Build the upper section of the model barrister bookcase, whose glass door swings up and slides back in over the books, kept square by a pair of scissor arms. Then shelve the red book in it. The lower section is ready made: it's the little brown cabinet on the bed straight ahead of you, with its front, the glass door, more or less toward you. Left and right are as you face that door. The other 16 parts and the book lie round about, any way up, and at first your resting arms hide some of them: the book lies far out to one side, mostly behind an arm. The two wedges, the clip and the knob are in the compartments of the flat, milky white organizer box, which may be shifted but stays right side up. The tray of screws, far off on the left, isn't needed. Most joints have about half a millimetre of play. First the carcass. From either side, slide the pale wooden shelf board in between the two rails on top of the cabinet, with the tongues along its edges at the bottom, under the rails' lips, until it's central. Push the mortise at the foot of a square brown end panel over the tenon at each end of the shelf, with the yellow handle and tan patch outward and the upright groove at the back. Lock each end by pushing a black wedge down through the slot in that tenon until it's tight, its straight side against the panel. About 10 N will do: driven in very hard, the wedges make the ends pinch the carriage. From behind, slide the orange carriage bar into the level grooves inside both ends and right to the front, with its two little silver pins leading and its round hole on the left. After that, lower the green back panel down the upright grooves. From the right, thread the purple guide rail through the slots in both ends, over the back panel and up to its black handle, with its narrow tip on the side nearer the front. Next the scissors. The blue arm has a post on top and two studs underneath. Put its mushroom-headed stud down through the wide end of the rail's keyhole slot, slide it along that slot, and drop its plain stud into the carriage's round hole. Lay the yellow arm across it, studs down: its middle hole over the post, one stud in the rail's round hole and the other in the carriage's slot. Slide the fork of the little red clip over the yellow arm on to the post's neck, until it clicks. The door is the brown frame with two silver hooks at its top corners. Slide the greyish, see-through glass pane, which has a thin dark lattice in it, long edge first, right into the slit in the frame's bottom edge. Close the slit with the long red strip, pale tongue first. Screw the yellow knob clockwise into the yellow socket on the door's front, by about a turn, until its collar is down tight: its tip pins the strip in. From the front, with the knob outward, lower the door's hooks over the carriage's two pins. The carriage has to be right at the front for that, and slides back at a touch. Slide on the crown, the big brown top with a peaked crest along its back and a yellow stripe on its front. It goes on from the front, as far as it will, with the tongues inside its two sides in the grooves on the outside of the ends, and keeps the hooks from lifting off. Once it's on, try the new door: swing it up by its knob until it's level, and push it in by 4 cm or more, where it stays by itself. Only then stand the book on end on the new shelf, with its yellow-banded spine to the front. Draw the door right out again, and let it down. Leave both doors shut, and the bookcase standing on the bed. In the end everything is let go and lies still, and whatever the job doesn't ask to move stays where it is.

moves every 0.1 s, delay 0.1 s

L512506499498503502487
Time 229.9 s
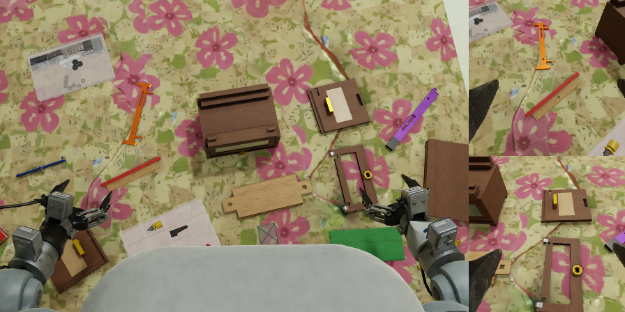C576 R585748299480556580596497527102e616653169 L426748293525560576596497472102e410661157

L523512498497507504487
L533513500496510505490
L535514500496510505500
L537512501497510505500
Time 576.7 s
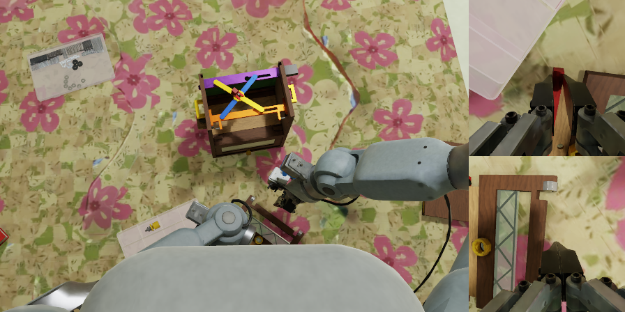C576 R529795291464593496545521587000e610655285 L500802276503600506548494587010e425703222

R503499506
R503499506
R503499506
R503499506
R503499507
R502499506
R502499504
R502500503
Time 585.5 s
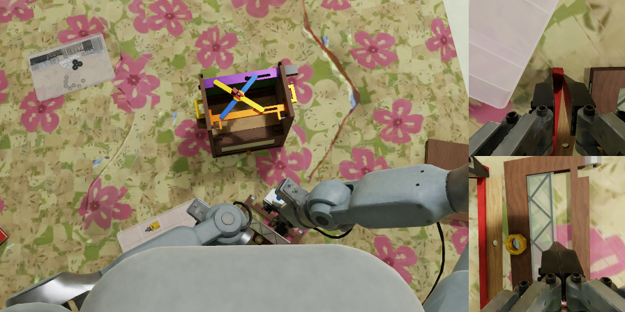C576 R526797279465594500556521580000e612660280 L500802275503600504561495579009e422702227

R508499518
R508503516 L500500500500498500491
R507505514 L500500500499497501491e500500507
R508505516 L501500499499497501492e501500507
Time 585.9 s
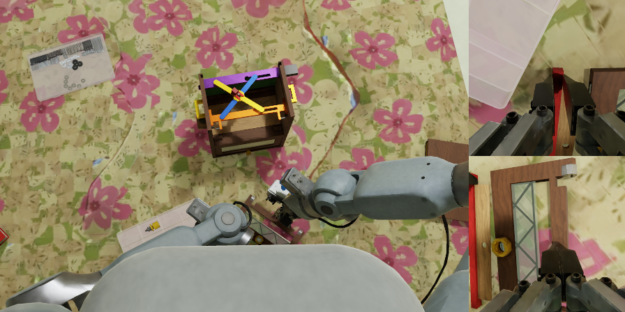C576 R528797284465594500556521580000e613658281 L500802275503600504559495580009e422702227

R504507510 L500501501499498501492
R500508504 L500501499499498501492
R499508500 L501500500499497500492
R499508499 L501500500
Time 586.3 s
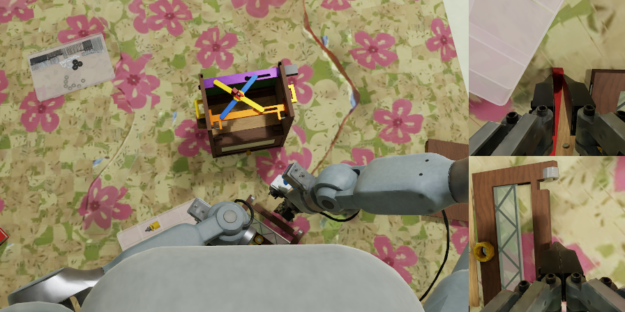C576 R530799287465594501556520580000e612659281 L500802275501600503557497582009e423702229

R499507499 L500501500499498501492
R498506498 L500501498498497501492
R498505497 L501500500498495501492
R499504499 L500500501499496501492
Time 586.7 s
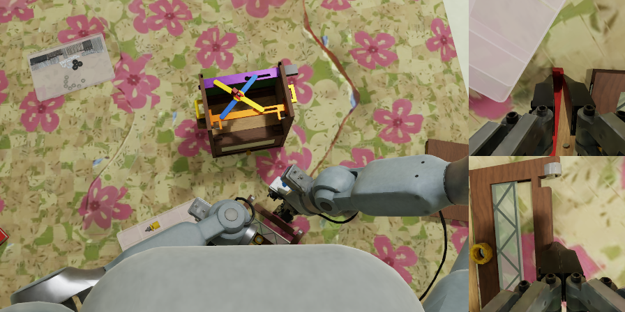C576 R529801286465594501556521580000e611660281 L500802274500600501554499584009e424702229

R500503500
R500502501
hold
R501501502
R501501502
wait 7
L501500501
L502500502
L502500503
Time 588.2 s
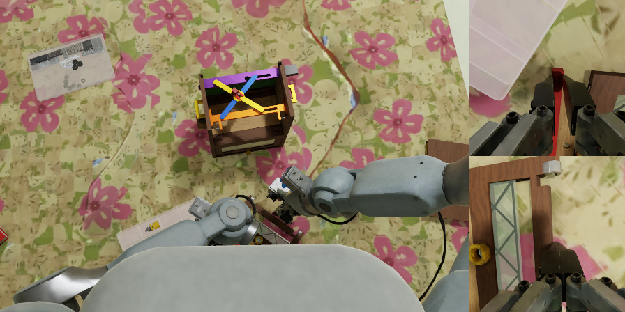C576 R529802286465594501556520580000e610661281 L500802275500600500552500585009e425703229

L502500503500501500492
L502500504
L502500504
L502500503
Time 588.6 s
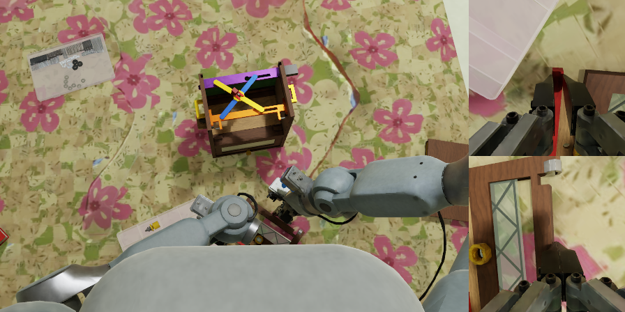C576 R529802286465594501556520580000e610661281 L501802276500600500552500585009e426703230

L503500503
L502500502
hold
hold
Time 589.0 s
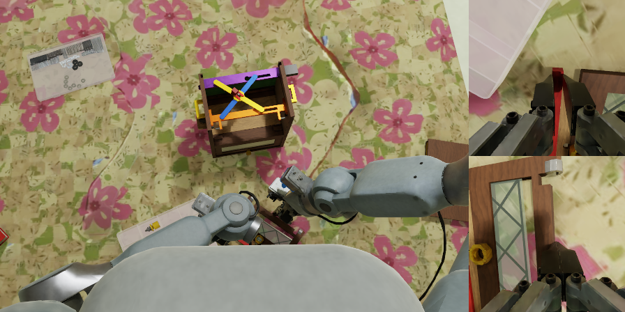C576 R529802286465594501556520580000e610661281 L501802277500600500552500585009e426703231

hold
L501500501501501499492
L502500502
L501500502501501499492
L502500502
L502500502501501499492
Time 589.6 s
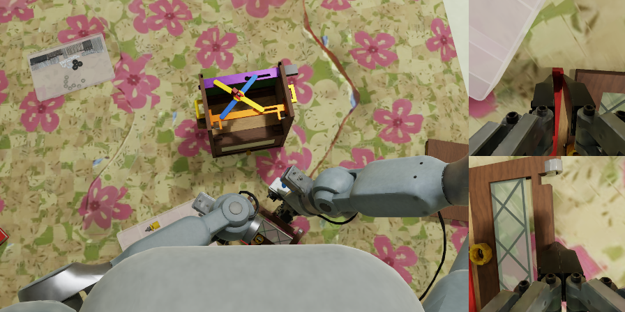C576 R529802286465594501556520580000e610661281 L502802278501600502553498585009e426703231

L502500503502501499492
L502500502
L502500502501501499492
hold
